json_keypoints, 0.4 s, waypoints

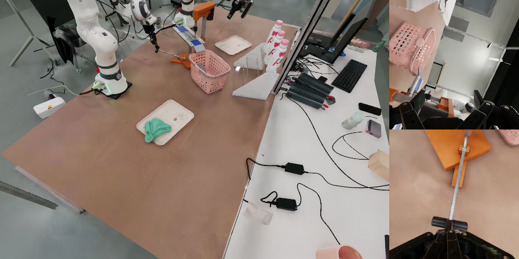R 52 -92 110, 27 9 -96, 51 -86 6, 0. L 499 207 353, 1 -100 0, 34 1 94, 88. Camera 845 -1154 858, -22 54 -81, 90 44 5
{"right": {"points": [19.1, -103.0, 224.5, 46.5, -83.2, 108.9, 56.7, -100.7, 110.1]}, "left": {"points": [497.1, 326.7, 352.8, 517.1, 207.1, 403.8, 480.2, 206.4, 302.3]}}

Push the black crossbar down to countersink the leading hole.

{"right": {"points": [39.8, -85.8, 298.6, 79.7, -55.0, 189.3, 90.2, -72.1, 190.1]}}
